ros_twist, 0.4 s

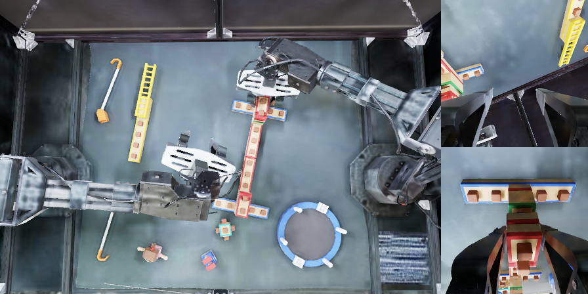R 203 -113 88, -19 1 -98, -16 -99 2, 31. L 93 47 184, 57 9 -82, 28 91 29, 49. Camera 0 -7 853, 11 1 -99, 0 -100 -1

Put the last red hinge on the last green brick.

right_twist: {linear: {x: -0.010, y: 0.004, z: -0.012}, angular: {x: 0.01, y: 0.03, z: 0.01}}
right_gripper: {position: 0.000}
left_twist: {linear: {x: 0.000, y: 0.000, z: 0.000}, angular: {x: 0.00, y: 0.00, z: 0.00}}
left_gripper: {position: 0.050}
